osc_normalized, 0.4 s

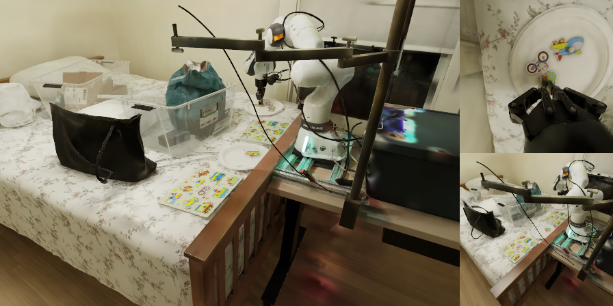R 476 -564 39, -2 -7 -100, -9 99 -7, 12. Camera -228 1201 718, 41 -77 -49, -88 -47 0

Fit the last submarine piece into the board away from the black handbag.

[-0.030, 0.030, 0.153, -0.002, 0.000, 0.051, 0.99]
